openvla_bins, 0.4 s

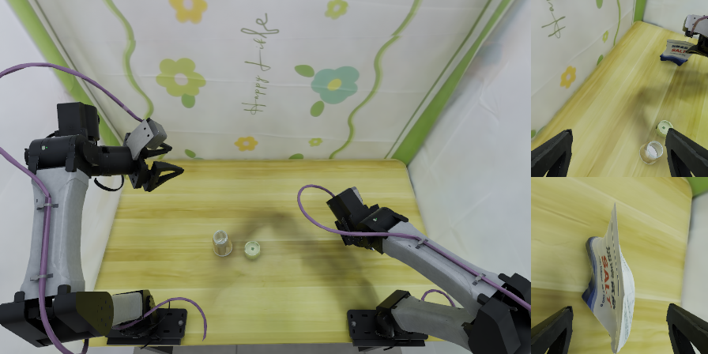R 265 123 851, 30 -1 95, 86 -43 -28, 67. L -207 -38 677, 73 -5 68, 50 71 -49, 66. Camera 908, 2 -56 -83

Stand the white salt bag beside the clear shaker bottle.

136 134 147 128 127 127 194 128 128 128 128 128 128 189
